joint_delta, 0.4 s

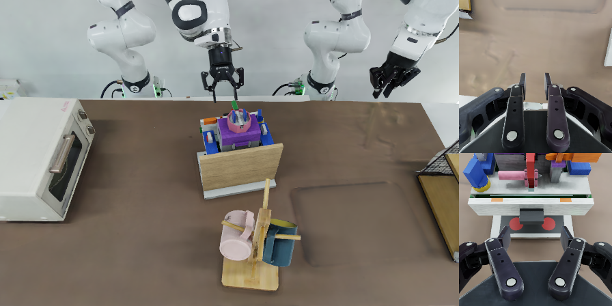R joints 18 -28 37 -150 -40 154 81, 330 -23 207, 70 12 -70, 18 -98 1, 68. L joints -19 -28 11 -124 5 97 -10, 410 430 316, 0 0 -100, 11 -99 0, 28. Camera 1031 -35 884, -58 3 -81, 1 100 2

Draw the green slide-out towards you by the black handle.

R501513497510495502503501 L500500500500500500500499
